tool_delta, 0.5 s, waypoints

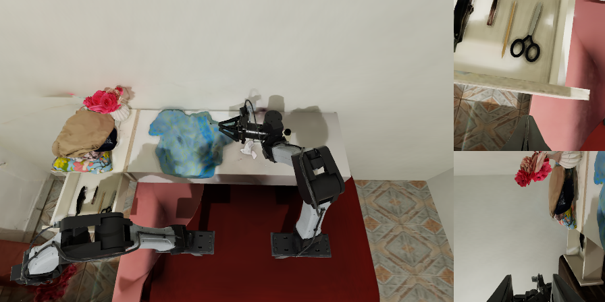R -22 741 479, -98 0 18, 0 100 -2, 29. L -506 899 125, -8 81 58, 99 -2 15, 0. Camera 1062, -1 89 46, 100 1 0

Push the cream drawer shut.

R500500500500500500501 L453529547501499502500
